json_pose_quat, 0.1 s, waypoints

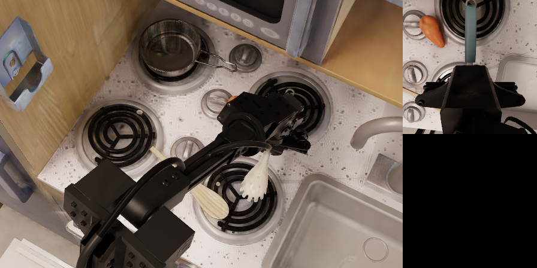R 348 -68 80, 18 3 -98, 13 -99 0, 9. Camera -1 -144 878, 36 19 -91, 47 -88 0
{"arm": {"position": [0.348, -0.068, 0.080], "rotation": [0.008, -0.994, -0.063, -0.093], "gripper": 0.009}}

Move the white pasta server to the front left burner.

{"arm": {"position": [0.333, -0.012, 0.081], "rotation": [0.009, -0.991, -0.098, -0.092], "gripper": 0.000}}
